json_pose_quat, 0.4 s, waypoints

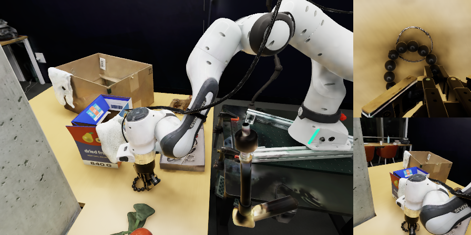R 616 298 14, -1 0 -100, -83 55 0, 14. Camera 404 752 683, 17 -80 -57, -98 -21 0
{"arm": {"position": [0.616, 0.298, 0.014], "rotation": [0.004, 0.474, -0.881, 0.000], "gripper": 0.014}}

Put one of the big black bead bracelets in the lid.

{"arm": {"position": [0.613, 0.291, 0.065], "rotation": [0.002, 0.467, -0.884, -0.001], "gripper": 0.000}}
